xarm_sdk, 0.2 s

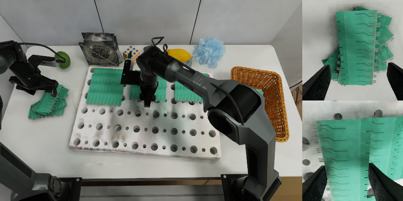R 343 6 84, 10 4 -99, 99 -9 10, 60. L 355 407 78, -4 3 -100, -13 -99 -3, 80. Camera -17 2 730, 45 -1 -89, -2 -100 0
right.set_servo_cartesian([342.6, 5.6, 83.6, 174.4, -3.0, 85.0])
right.set_gripper_position(510)
left.set_servo_cartesian([355.1, 406.6, 77.6, -178.5, 2.4, -7.5])
left.set_gripper_position(681)

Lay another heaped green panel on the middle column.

right.set_servo_cartesian([342.8, 5.5, 83.9, 174.3, -2.9, 85.2])
right.set_gripper_position(466)
left.set_servo_cartesian([355.6, 405.4, 75.6, -178.8, 2.5, -7.3])
